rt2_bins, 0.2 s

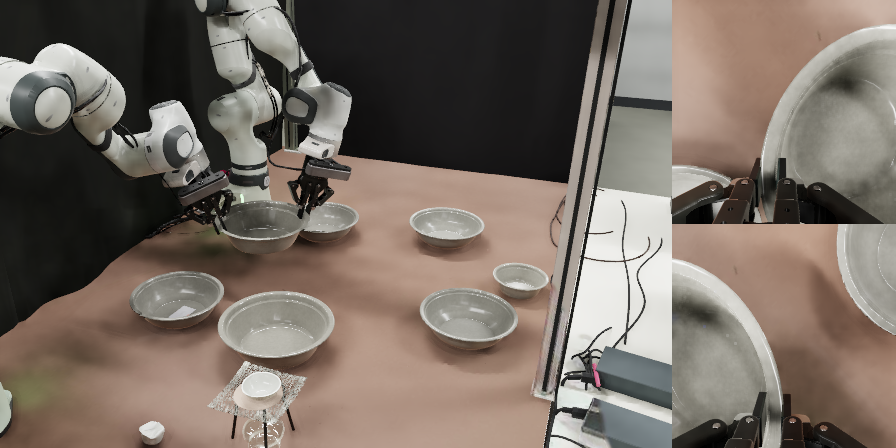R 123 157 138, 20 22 -95, -67 -68 -30, 15. L 285 322 135, -21 -22 -95, -68 -67 30, 15. Camera 984 -1109 860, -35 83 -43, 92 39 0

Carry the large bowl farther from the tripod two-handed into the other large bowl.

0 129 126 128 128 128 129 255 129 127 128 128 128 129 255
